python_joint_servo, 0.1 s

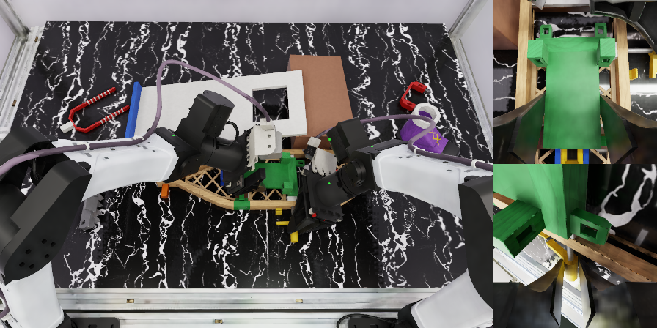R joints 18 98 46 -30 -36 19, 206 -121 19, -7 58 -81, 0 -81 -58, 15. L joints -39 115 65 3 40 35, 311 -53 41, 2 -83 -55, -100 -1 -3, 58. Camera -10 -11 724, 45 -1 -89, 0 -100 1
right.servo_j([0.313, 1.718, 0.809, -0.523, -0.626, 0.337])
right.gripper.move(0.015)
left.servo_j([-0.672, 2.002, 1.141, 0.058, 0.702, 0.611])
left.gripper.move(0.058)

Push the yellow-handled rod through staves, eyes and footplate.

right.servo_j([0.298, 1.714, 0.839, -0.470, -0.595, 0.350])
right.gripper.move(0.010)
left.servo_j([-0.671, 2.004, 1.150, 0.038, 0.712, 0.620])
left.gripper.move(0.045)
